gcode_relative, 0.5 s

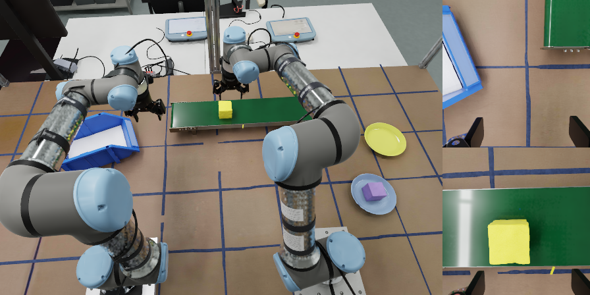R 655 -74 202, 0 1 -100, 0 -100 -1, 88. L 530 260 245, 0 0 -100, 1 -100 0, 87. Camera -124 -11 1096, 51 -1 -86, -5 -100 -2

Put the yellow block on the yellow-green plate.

T1 G91 G1 X1.0 Y1.3 Z0.1 A0.0 B0.0 C0.0 S87.3
